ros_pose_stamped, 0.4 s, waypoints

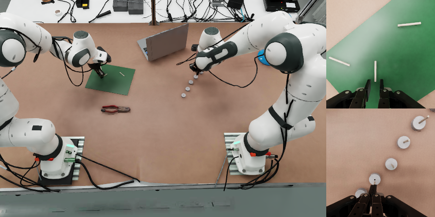R 476 -287 61, -1 0 -100, -1 -100 0, 3. L 486 354 29, -1 0 -100, -77 -64 1, 22. Camera -222 -25 1076, 40 -3 -91, -3 -100 2
right_pose: {position: {x: 0.4763, y: -0.2866, z: 0.0613}, orientation: {x: 1.000, y: -0.005, z: -0.003, w: 0.000}}
right_gripper: {position: 0.0031}
left_pose: {position: {x: 0.4863, y: 0.3537, z: 0.0294}, orientation: {x: 0.906, y: -0.424, z: -0.002, w: 0.003}}
left_gripper: {position: 0.0216}

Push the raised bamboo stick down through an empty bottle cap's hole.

right_pose: {position: {x: 0.4781, y: -0.2858, z: 0.0604}, orientation: {x: 1.000, y: -0.006, z: -0.002, w: 0.002}}
right_gripper: {position: 0.0000}
left_pose: {position: {x: 0.4876, y: 0.3531, z: 0.0217}, orientation: {x: 0.905, y: -0.425, z: -0.002, w: 0.001}}
left_gripper: {position: 0.0206}
